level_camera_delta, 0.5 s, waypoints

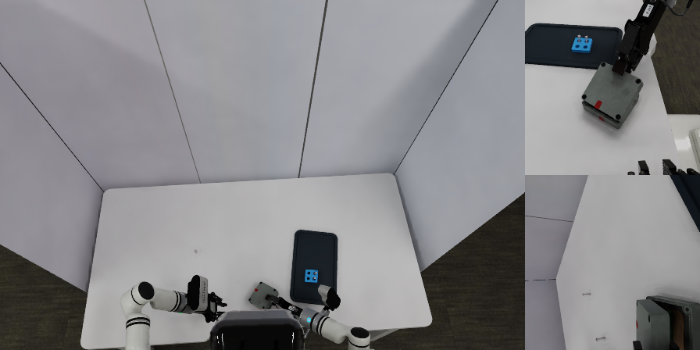R 25 1330 265, -73 51 45, 44 86 -26, 30. L -137 1316 236, 61 79 4, 6 0 -100, 21. Camera 1401, 0 87 49, 100 0 0

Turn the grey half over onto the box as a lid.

R508516500500501500505 L500499500501500500500
